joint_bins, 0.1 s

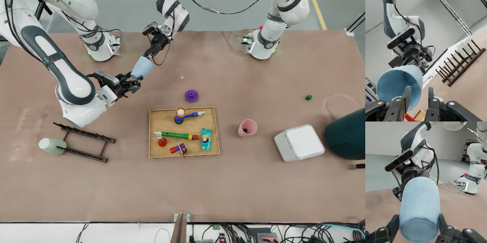R joints -20 28 39 -114 38 86 -150, 340 -208 233, -78 55 -29, 51 84 20, 60. L joints -82 36 -8 -110 119 102 -106, 233 -180 211, 88 -47 1, -34 -66 -67, 27. Camera 829 28 933, -34 -2 -94, 0 100 -2

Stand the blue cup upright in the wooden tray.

128 128 128 128 128 128 128 58 128 128 128 129 128 128 128 79
